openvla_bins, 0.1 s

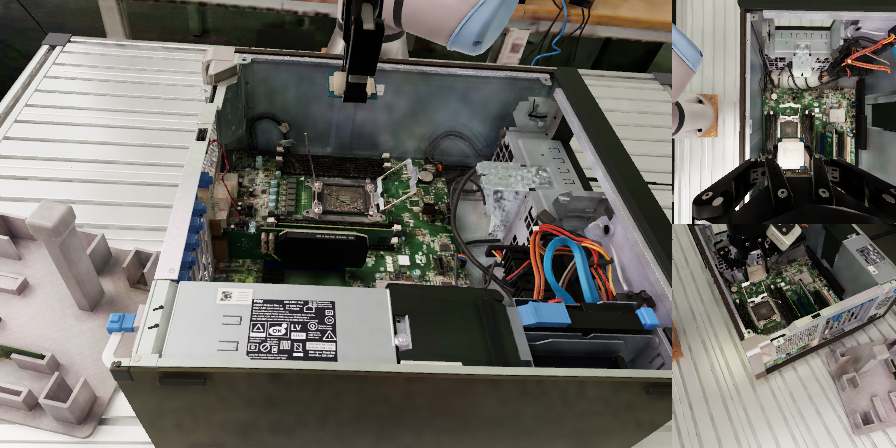R 19 -156 546, -8 67 73, 3 74 -67, 44. Camera 492, 8 -67 -73

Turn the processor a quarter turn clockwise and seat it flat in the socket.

129 132 130 128 128 128 10
